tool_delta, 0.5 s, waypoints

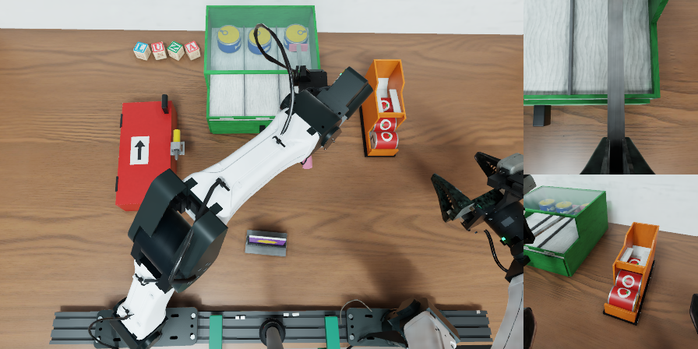R 358 547 196, -41 28 87, 90 -2 43, 94. L 106 641 342, 1 84 55, 100 -2 2, 10. Camera 785, 2 95 32, 100 -3 0

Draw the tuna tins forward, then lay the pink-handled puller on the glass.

R499499500501500501499 L496504507503504500490
